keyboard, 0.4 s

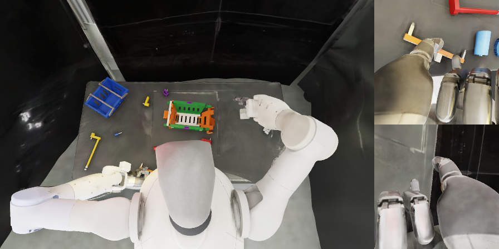R 259 1049 477, -66 64 39, -66 -74 9, 42, tips -52 -68 200, -48 -120 200, -25 -77 96, -5 -80 91, 13 -87 82. L -198 1159 141, 44 58 69, 84 2 -55, 28, tips -45 77 195, -45 115 196, -25 77 98, -4 79 93, 14 85 83. Camera 1210, 0 95 32, 100 0 0

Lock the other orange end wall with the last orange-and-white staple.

R> d1 z3 L> a5 f6 s29 k10 q4 l3 x1
